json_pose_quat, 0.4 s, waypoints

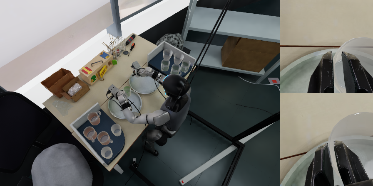R 466 -126 88, 76 -13 -64, 0 -98 20, 7. L 443 145 91, 76 -4 -65, 1 -100 7, 10. Camera -148 498 1164, 34 -39 -85, -76 -65 0
{"right": {"position": [0.466, -0.126, 0.088], "rotation": [0.092, 0.904, 0.042, 0.416], "gripper": 0.007}, "left": {"position": [0.443, 0.145, 0.091], "rotation": [0.032, 0.907, 0.019, 0.419], "gripper": 0.010}}

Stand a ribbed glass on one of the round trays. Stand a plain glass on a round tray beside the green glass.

{"right": {"position": [0.465, -0.124, 0.088], "rotation": [0.088, 0.905, 0.044, 0.413], "gripper": 0.020}, "left": {"rotation": [0.033, 0.909, 0.015, 0.415], "gripper": 0.023}}
